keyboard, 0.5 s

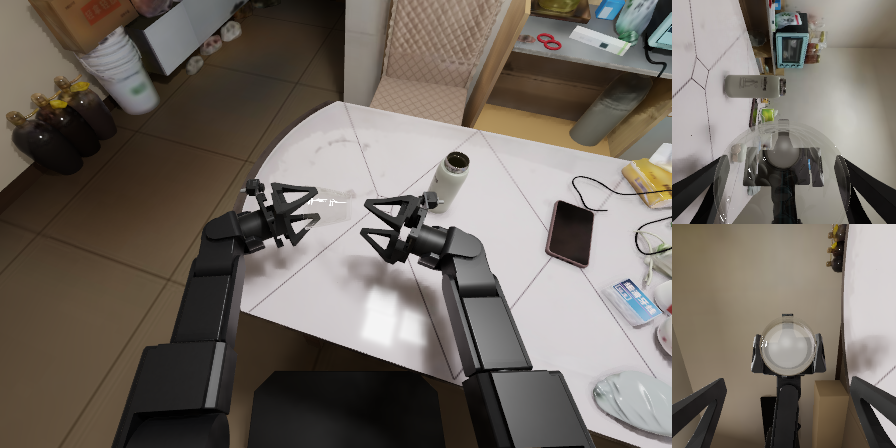R 58 472 286, -91 0 42, 0 100 -1, 95. L -47 473 319, 91 0 42, 0 -100 1, 83. Base. Camera 633, 0 86 51, 100 1 0

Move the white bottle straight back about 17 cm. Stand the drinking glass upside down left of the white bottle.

R> a31 r1 w18 x1 L> x21
